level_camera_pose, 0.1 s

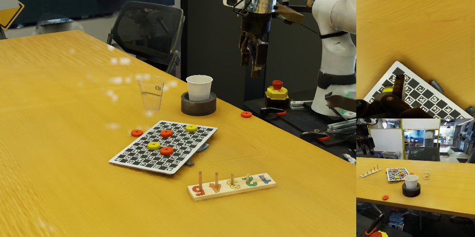R 194 389 1208, -5 100 7, 20 8 -98, 78. Camera 614, 0 40 92, 100 0 0
R549597552495600507520508402078

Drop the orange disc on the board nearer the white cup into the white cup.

R536603547496600507513507401077
